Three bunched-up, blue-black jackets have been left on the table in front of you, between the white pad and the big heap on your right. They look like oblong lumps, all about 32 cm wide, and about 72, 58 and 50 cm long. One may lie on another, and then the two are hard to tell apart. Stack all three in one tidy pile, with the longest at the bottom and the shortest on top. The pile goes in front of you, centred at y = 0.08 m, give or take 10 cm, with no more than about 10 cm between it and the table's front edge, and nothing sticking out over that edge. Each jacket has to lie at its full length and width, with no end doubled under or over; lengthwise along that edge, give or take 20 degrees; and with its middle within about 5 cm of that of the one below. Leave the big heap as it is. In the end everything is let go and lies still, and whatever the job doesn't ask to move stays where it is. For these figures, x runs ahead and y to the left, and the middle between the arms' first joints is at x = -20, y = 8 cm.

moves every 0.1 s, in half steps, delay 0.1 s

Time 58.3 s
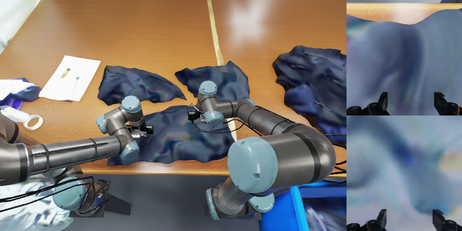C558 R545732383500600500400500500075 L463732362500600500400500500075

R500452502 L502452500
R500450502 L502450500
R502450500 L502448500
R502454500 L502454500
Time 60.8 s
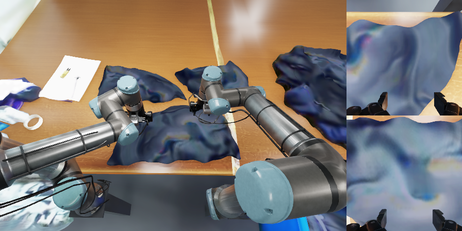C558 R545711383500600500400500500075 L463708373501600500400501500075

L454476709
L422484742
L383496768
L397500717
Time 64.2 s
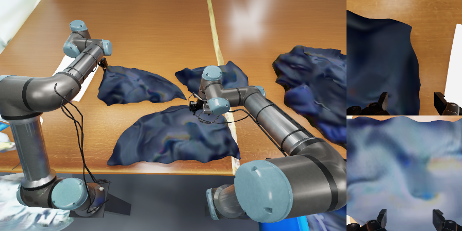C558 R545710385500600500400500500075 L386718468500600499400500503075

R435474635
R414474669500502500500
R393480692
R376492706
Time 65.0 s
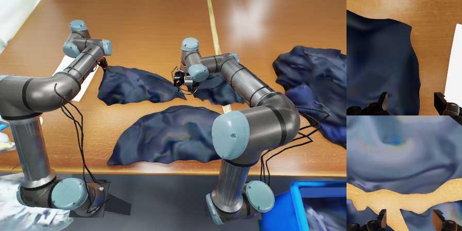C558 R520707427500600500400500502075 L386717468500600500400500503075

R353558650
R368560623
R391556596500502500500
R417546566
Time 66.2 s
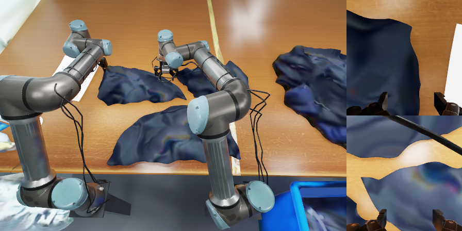C558 R497717450500600500400500503075 L386717468500600500400500503075

hold
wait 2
R500512498 L500512498
R500524498 L500524496500498500500
R500534498500502500500 L502536494
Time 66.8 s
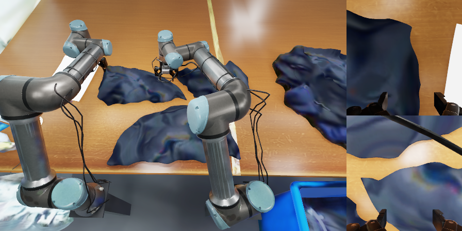C558 R497718450500600500400500503075 L386717468500600500400500503075

R500542498 L502546492500496500500
R500544498 L502548492
R500538498 L502542494
R500536498 L502540494500496500500
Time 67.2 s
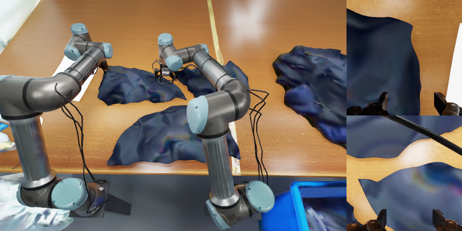C558 R497723450500600500400500504075 L386722468500600500400500502075

R500534498500502502500 L502538496
R500532498 L502538496
R500532498 L502536496
R500530500 L502534496500496500500
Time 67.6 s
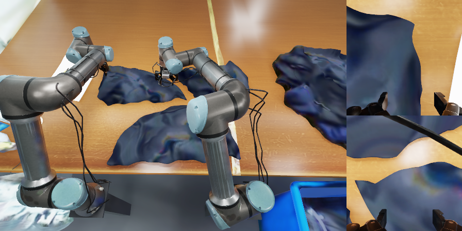C558 R497727449500600500400500504075 L386726467500600500400500500075

R500528500 L502530496
R500524500 L502528498
R500522500 L502526498
R500516502 L502520498
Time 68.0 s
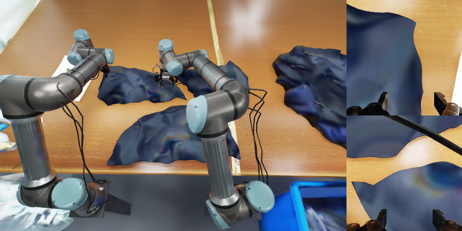C558 R497730449500600499400500505075 L386729467500600500400500499075

R500516502 L502518498
R500514502 L502518498
R500514502 L502516498
R500514502 L502516498
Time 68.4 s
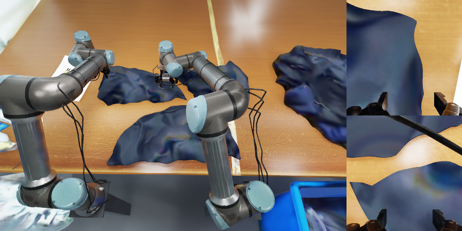C558 R497732449500600499400500505075 L386731467500600500400500499075

R500512502 L502516498
R500512502 L502514498
R500510502 L502514498
R500510502 L502512498
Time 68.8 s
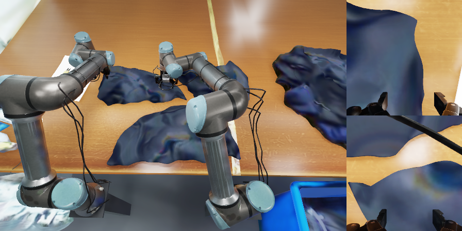C558 R497733449500600499400500505075 L386732467500600500400500499075

R500508502 L502512498
R500508502 L502512500
R500508502 L502512500
R500508502 L502512500
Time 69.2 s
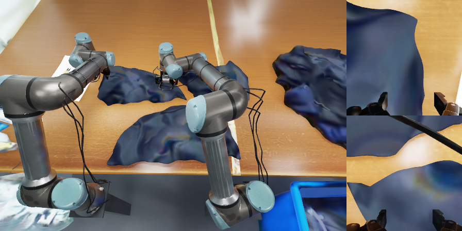C558 R497734449500600499400500505075 L386733467500600500400500499075

R500508502 L502512498
R500508502 L502512498
R500508502 L502512498
R500508502 L502512498
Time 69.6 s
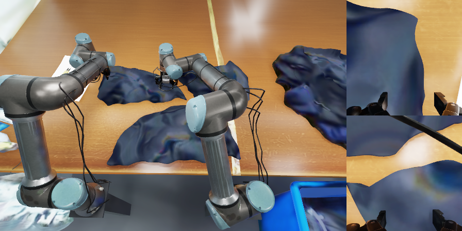C558 R497735449500600499400500505075 L386734467500600500400500499075

R500506502500502500460 L502510498500500500460
R500504502500502500460 L502508498500500500460
R500504502500502500460 L502506498500500500460
L502506500
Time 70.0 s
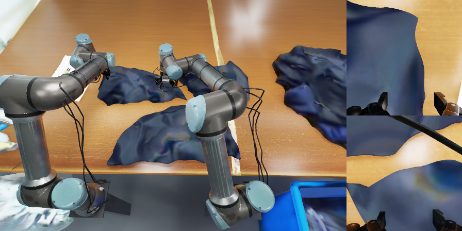C558 R497736449500600499400500505065 L386735467500600501400500499068

R500500502500500500460 L502504500498500500460
R502502500500500498460 L502504500498500500460
R506502500500500498463 L502502500498500502461
R506502500500500498465 L498500500500500502465
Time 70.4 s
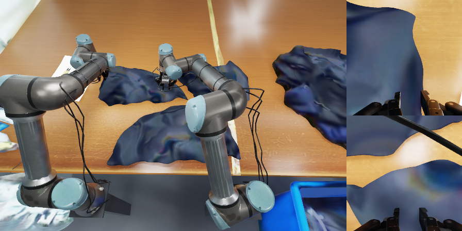C558 R495736449499600500400499505030 L387736467501600500400501499032

R508502502500500498470 L496500500500500502468
R514504501500500496477 L488500501500498502476
R514504501500500496477 L488500501500498502476
R514504501500500496477 L488500501500498502476
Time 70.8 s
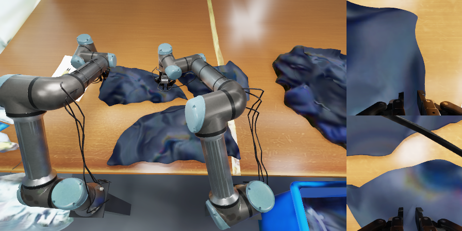C558 R495736449498600500400498505023 L387736467501600500400501500024

R514504501 L488500501
R514504501 L488500501
R514504501 L488498501
R514504501 L488498501
R514504501 L488498501
R514504501 L488498501
R514504501 L488498501
R514504501 L488500501
R514504501 L488500501
R514504501 L488500501
R514504501 L488500501
R512504501 L488500501
R512504501 L488498501
R512504501 L488498501
R514504501 L488498501
R514504501 L488498501
R514504501 L488498501
R512492501 L488488501
R512480501 L490474501
R512468501 L490464501
